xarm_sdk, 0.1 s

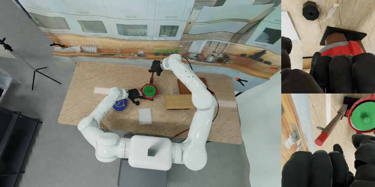R 590 -21 335, -7 -12 -99, -56 -81 14, 29, tips -30 -114 187, -11 -156 200, -24 -119 108, -11 -113 98, 0 -120 88. L 432 106 111, -21 -19 -96, 70 -72 -1, 46, tips -54 123 202, -42 175 198, -32 128 106, -16 126 95, -5 130 83. Camera -38 54 1332, 40 2 -92, 9 -100 1
right.set_servo_cartesian([590.1, -20.8, 335.3, 171.9, -0.4, -34.7])
right.set_gripper_position(263)
right.move_thumb(-29.7, -114.3, 187.2)
right.move_index(-11.3, -156.4, 200.2)
right.move_middle(-24.1, -118.8, 108.2)
right.move_ring(-11.1, -113.1, 98.1)
right.move_little(0.0, -120.1, 88.2)
left.set_servo_cartesian([432.3, 106.4, 111.3, -179.5, 16.5, 44.3])
left.set_gripper_position(433)
left.move_thumb(-54.1, 123.2, 201.9)
left.move_index(-41.9, 175.3, 197.6)
left.move_middle(-32.1, 128.0, 105.6)
left.move_ring(-15.7, 126.0, 95.0)
left.move_little(-5.2, 130.3, 83.2)

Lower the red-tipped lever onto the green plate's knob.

right.set_servo_cartesian([595.9, -13.4, 345.3, 174.9, -5.5, -27.2])
right.set_gripper_position(289)
right.move_thumb(-28.8, -115.0, 187.0)
right.move_index(-11.2, -156.3, 200.1)
left.set_servo_cartesian([436.6, 109.2, 94.5, -179.8, 16.8, 42.7])
left.set_gripper_position(461)
left.move_thumb(-54.0, 123.3, 201.9)
left.move_index(-41.8, 175.1, 197.6)
